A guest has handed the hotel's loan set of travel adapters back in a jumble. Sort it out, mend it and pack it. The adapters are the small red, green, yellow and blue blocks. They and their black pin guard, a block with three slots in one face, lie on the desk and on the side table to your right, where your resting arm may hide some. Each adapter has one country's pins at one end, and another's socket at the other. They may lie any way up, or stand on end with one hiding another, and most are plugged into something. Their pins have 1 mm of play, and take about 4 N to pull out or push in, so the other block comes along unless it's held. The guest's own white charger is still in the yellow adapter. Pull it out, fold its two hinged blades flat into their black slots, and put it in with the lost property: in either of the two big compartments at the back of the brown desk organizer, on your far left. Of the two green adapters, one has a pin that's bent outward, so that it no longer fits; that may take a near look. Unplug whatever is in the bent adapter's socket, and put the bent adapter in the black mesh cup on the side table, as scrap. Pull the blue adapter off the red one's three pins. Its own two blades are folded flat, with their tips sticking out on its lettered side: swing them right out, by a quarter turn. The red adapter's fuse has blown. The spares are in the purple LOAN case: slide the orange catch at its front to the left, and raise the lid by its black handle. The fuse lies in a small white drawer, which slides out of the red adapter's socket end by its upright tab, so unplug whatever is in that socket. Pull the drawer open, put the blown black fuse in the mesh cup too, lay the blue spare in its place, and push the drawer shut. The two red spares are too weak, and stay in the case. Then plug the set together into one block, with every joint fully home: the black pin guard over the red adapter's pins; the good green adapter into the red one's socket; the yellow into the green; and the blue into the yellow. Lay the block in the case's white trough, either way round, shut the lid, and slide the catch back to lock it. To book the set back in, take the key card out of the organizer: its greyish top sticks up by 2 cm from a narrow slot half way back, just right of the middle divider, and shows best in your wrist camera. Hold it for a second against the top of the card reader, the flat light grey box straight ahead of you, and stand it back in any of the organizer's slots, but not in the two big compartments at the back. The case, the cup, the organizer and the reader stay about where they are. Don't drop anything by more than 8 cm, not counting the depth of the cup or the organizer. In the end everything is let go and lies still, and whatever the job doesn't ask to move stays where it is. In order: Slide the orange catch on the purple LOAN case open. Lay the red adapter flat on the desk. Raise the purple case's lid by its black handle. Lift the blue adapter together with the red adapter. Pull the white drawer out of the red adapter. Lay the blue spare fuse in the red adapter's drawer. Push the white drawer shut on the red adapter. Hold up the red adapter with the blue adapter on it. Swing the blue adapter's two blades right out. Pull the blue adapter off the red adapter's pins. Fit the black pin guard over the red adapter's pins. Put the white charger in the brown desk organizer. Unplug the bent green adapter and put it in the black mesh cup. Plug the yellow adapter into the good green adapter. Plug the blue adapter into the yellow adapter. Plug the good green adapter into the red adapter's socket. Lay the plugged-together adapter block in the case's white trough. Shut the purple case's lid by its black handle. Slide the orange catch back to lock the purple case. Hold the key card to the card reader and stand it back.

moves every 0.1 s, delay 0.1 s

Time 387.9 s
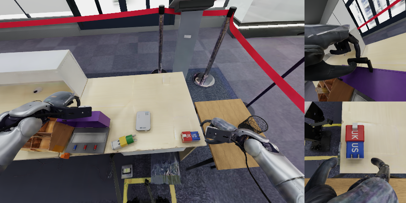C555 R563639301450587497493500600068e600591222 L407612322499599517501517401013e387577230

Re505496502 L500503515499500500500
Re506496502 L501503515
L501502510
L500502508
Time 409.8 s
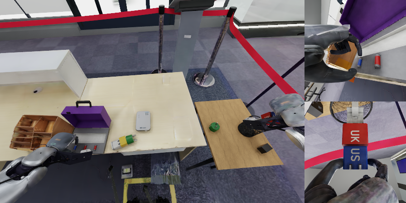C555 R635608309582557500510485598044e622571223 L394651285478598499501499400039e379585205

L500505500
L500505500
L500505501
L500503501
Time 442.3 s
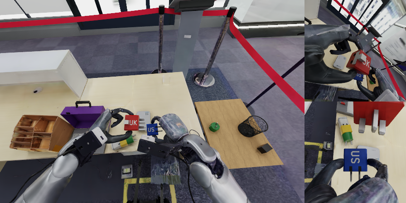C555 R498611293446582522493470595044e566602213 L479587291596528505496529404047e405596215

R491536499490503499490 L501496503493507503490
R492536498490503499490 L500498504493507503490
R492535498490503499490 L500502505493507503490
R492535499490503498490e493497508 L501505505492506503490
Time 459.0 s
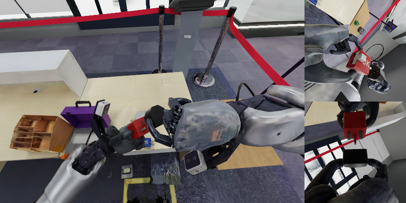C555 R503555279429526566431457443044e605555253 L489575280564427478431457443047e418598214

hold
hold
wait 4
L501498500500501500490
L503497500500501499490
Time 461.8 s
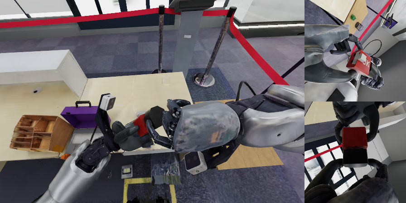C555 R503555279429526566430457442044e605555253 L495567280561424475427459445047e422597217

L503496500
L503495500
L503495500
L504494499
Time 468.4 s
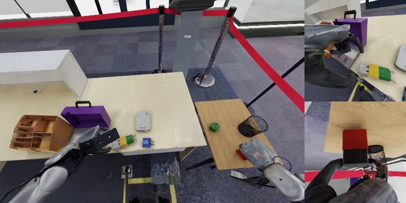C555 R609639279568562540453495588044e631564209 L447631288542590506533491406066e400597205

R500508499 L499508498500498505500
R500503500 L498506498500498504500e517506491
L498507498501498505500e517506491
L501508497500499504500
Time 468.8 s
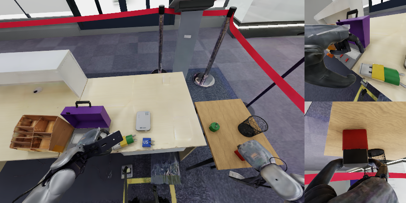C555 R609642278567562539453495588044e630566209 L445634288533594508537495407066e407600202

L499507498500499504500
L497505499500499504500e514503494
L497505500500499504500e518504492
L502506497500499503500
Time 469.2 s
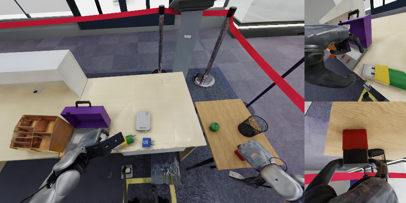C555 R609642278567562540453495588044e630566209 L444636288526596510539499408066e411601200

L501505498
R500500500500501500528 L499503499
R500500500500501500528 Le508501496
R499500500500500501517 Le508501496
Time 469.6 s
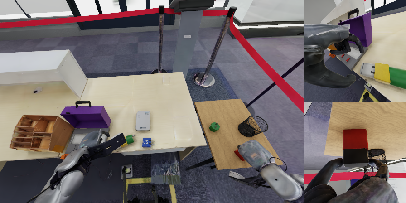C555 R609642278568562539454495588062e630566209 L443637288524597511539500408066e414601199

L503501497
L501501498
hold
hold
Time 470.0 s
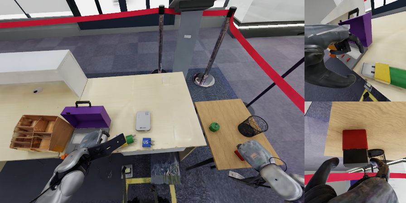C555 R609642278567563539453495588064e630566209 L444638287525596510539500408066e415602199

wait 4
L504511502500501501500
L506521503
L506518502500502500500
L505514503e516501500
L504513503e518501499
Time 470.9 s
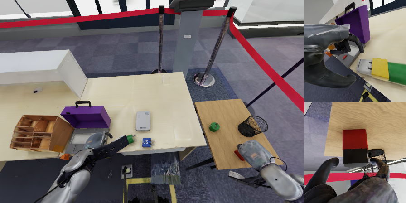C555 R609642278567563539453495588064e630566209 L444644289523597511537502407066e417602199

L510514498
L505507500
L502506501
L503506502
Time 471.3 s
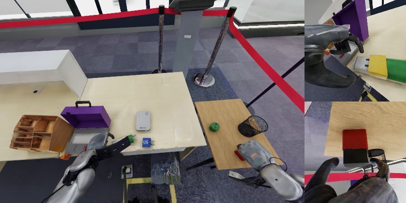C555 R609642278567563539453495588064e630566209 L447648288524597510537500407066e421602199

L503506501
L503504501e508500501
L502504501e508500501
L504506499
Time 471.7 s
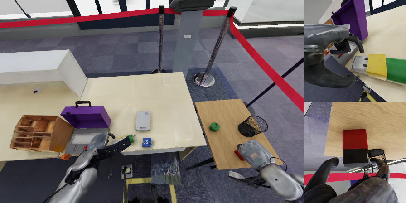C555 R609642278567563539453495588064e630566209 L447650289524597510537501407066e422602200

L503506500
L502504501
L502501501500500500491
L501499501500500500491
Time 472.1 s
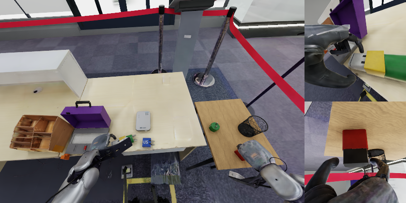C555 R609642278567563539453495588064e630566209 L448652288524597510537500407066e423602200

L501499501500500500481
L501499501500500500481
L501499501500500500481
L501500500500500500481
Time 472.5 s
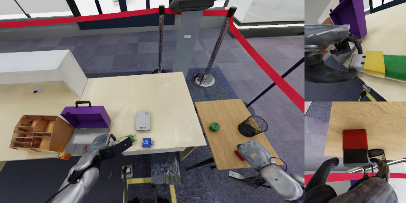C555 R609642278567563539453495588064e630566209 L448652289524597510537500407040e423602200

L501500500500500500481
L500500500500500500491
L500500500500500500491
L500500500500500500491
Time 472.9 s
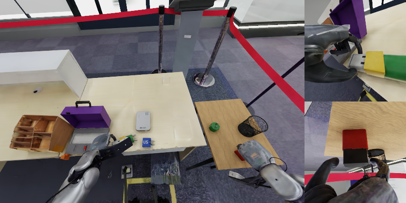C555 R609642278567563539453495588064e630566209 L448652289524597510537500407040e423602200

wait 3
R488489492 L498481500500501499490
R476477485499500499500 L496461500
R471469488499498501500 L485460500503502492490
R470466495499497502500 L477470497504504485490
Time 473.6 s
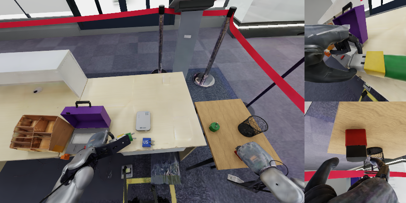C555 R601634274567563539453496588064e631563209 L447640289531595510535499406040e420602198

R470462502499495502500 L469476495503504484490
R467459506500493504500 L470476495503505484490
R468457509500493504500 L471476495502505483490
R467458509500494504500 L472476495500505483490
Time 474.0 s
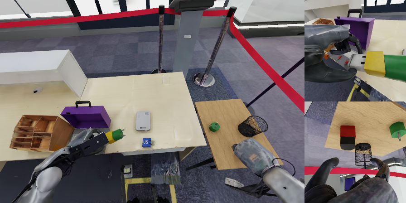C555 R588619274561567542445497584064e632561210 L436629287555583511527494404040e411601195

R470463509501494503500e496505509 L482481496499504486490
R473469507501494503500 L491485498499503488490
R476474506500495503500 L497487498498503488490
R473477507500495504500 L500488499497503489490
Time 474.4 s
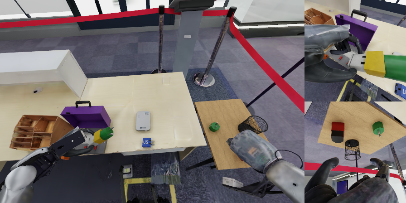C555 R577606276554570546439495579064e630562215 L431622286571570506520487403040e406600196

R469479508500494504500 L505489500496503488490
R468481507500494504500 L506490500496502488490
R468481508500494504500 L508490500495502489490
R466482508500493504500 L510490500494502489490
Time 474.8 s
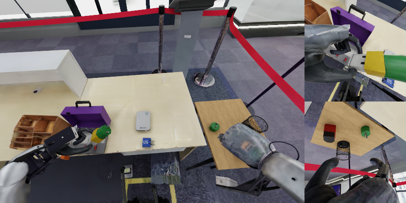C555 R566599278548573548434494575064e626565221 L433619285581559500515479403040e407600198

R466483508500493504500 L511489501494502489490
R466485506499493504500 L513490501493501489490
R465487507499493504500 L515490501492500490490
R466487507500493504500 L516490500492501490490
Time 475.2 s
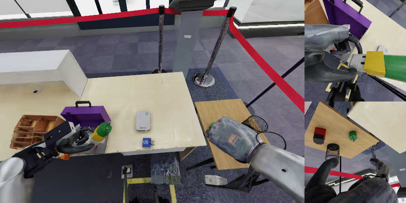C555 R551593281538577552427491568064e618569232 L438615285590544492508465407040e412601202

R466488507500493504500e481497526 L518490500492501491490
R465489507499493504500e481495526 L519491501490500491490
R466489508500493504500 L520491501490500491490e502499504
R465491507500492504500 L524493501490500493490e482498499
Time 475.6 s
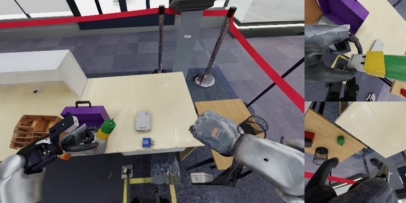C555 R537589283528579554421487560064e610569242 L447611285595529486501452412040e414600205

R464493506499492504500 L521498500489499496490
R465493506499493504500 L517499500489498497490
R466499506499493503500 L518502501490498499490e460487511
R467504505499493503500e481496514 L522502503491498500490
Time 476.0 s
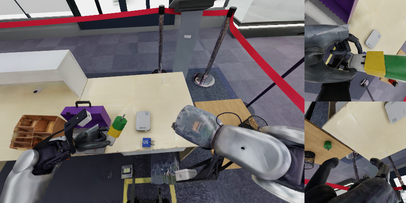C555 R523587286518582555416484552064e601569248 L458611285597519483499437422040e404598207

R468507505499494503500 L528500504491498499490
R479504504500496502500 L519498504495498499490
R479508503500496502500 L519499505495498499490
R475512505499495503500 L529502503491498498490e499491521
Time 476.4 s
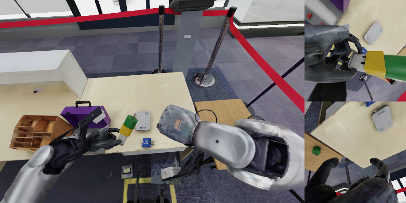C555 R513590287511583555413481546064e594569252 L469612285597515484499429430040e400595213

R472514504498494502500 L532500503491498499490
R480510503499496501500 L519497507496498500490
R483508502500496502500e486509499 L518497504496498499490
R484509503500497502500e487511498 L519500502495498499490e506495514
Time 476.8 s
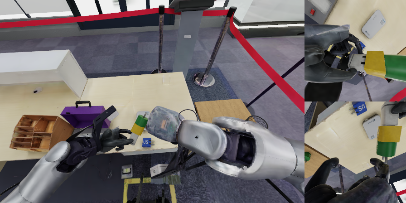C555 R504594289504584555411479540064e589570253 L479613286598513485501421438040e402592220

R485510501499498501500 L518499502496499499490
R488507501499498501500 L514498504497499499490
R490505500499498501500 L513499501497499499490
R492505501500498500500 L510499501e499492512
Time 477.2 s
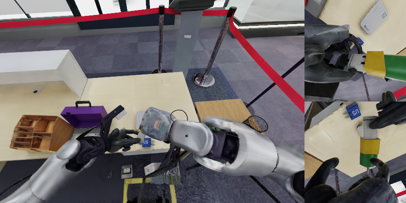C555 R499597289501585553410477538064e585573253 L485614286598511486501418443040e404591224

R493504500e493508497 L508499501498499500490e496491514
R495503501500499500500e493509496 L502498506
R495503500 L503498504500499500490
R496503501500499501500 L505499501499500499490
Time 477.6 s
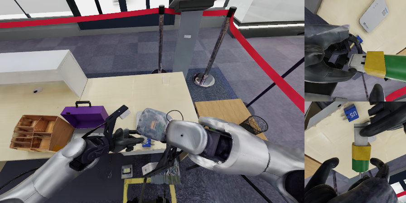C555 R497598290500585553410477536064e583575252 L488614287598511486502417445040e404589228

R495502500 L506499500498500499490e497491511
R496503500 L505500500e495489514
R497502500 L499497506
L498497505
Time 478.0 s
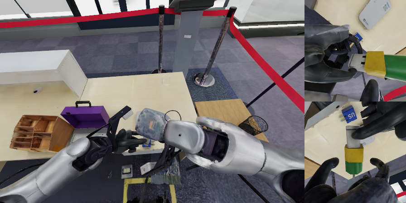C555 R496599290499585553410476536064e582575252 L490614286598510486501416446040e404587230

hold
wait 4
R500507504499499501500
R500512507
R502513507
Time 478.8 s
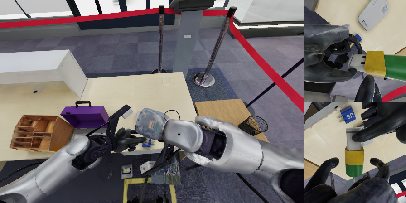C555 R496601291497585553410476535064e582575252 L490613287599510486501416446040e404586231

R502509505
R501507504
R500507503
R500506502e497506496
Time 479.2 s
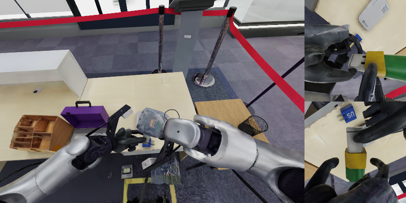C555 R496604294498585553410476535064e581576252 L490613287599510486501416446040e404586231

R500506502e497506496
R499506502
R499505503
R500504502
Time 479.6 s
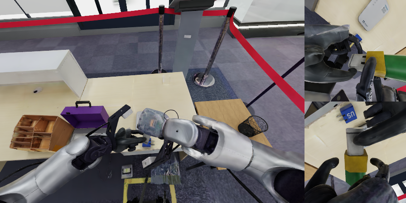C555 R496606295498585553410476535064e580577251 L490613287599510486501416446040e404586231

R500502500499500500491
R500501499499500500491
R500500500499500500481
R500500500500500500481
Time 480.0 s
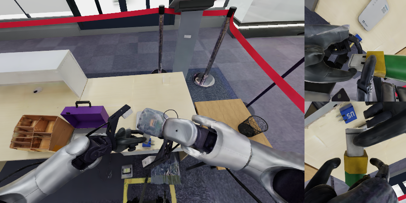C555 R496607295498585552409476535048e580577251 L490613287599510486501416446040e404586231

R500500500500500500481
R500500500500500500481
R500500500500500500491
R500500500500500500491
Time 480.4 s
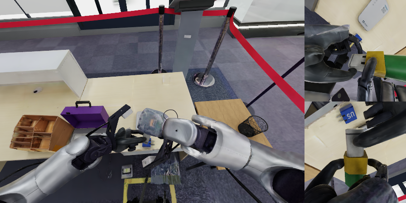C555 R496607295498585552409476535042e580577251 L490613287599510486501416446040e404586231

R500500500500500500491
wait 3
R502498503 L498503497
R503497505 L497504494
R504496507 L497505493
